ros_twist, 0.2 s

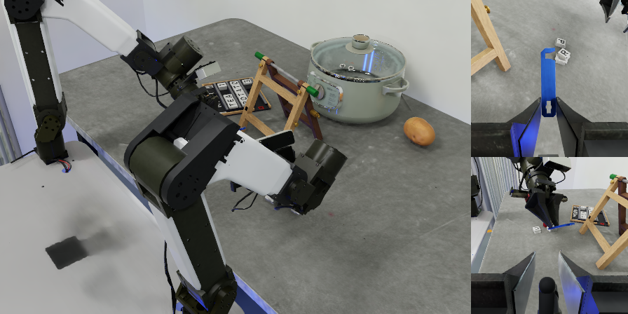R 247 -122 134, 16 96 -24, 99 -17 -1, 25. L 287 32 92, 21 -80 -57, -89 -40 23, 16. Camera -263 -715 736, 49 62 -61, 78 -62 0

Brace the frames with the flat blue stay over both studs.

right_twist: {linear: {x: 0.021, y: 0.117, z: 0.021}, angular: {x: 0.72, y: -0.67, z: 0.29}}
right_gripper: {position: 0.025}
left_twist: {linear: {x: -0.042, y: -0.021, z: 0.055}, angular: {x: -0.86, y: -0.74, z: -0.80}}
left_gripper: {position: 0.000}
